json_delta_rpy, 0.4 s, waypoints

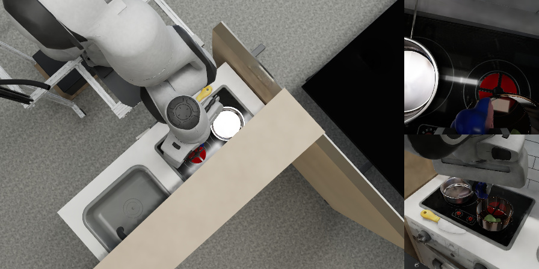R 369 -1 87, 16 -4 -99, 18 -98 7, 17. Camera 418 -10 1217, -4 2 -100, 67 74 -1

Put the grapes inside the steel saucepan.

{"arm": {"position": {"x": 4.1, "y": 68.8, "z": -2.4}, "rotation": {"roll": 0.6, "pitch": -0.3, "yaw": -1.1}, "grip": 0.00}}
